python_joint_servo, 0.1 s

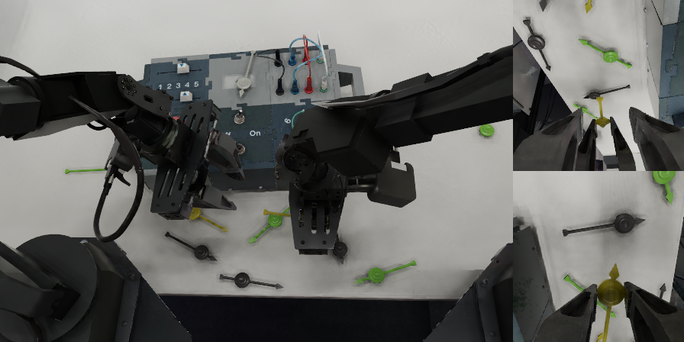R joints 65 12 38 -2 43 159, 123 -14 90, -1 -4 -100, -100 3 1, 20. L joints -31 -13 61 -44 41 -76, 145 94 133, -9 -46 -88, 98 -20 1, 39. Camera -105 6 706, 44 9 -90, 3 -100 -8
right.servo_j([1.139, 0.210, 0.657, -0.032, 0.747, 2.781])
right.gripper.move(0.020)
left.servo_j([-0.537, -0.229, 1.067, -0.775, 0.709, -1.319])
left.gripper.move(0.039)

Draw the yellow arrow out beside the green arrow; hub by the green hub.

right.servo_j([1.150, 0.183, 0.636, -0.036, 0.805, 2.829])
right.gripper.move(0.017)
left.servo_j([-0.592, -0.209, 1.062, -0.807, 0.677, -1.337])
left.gripper.move(0.040)
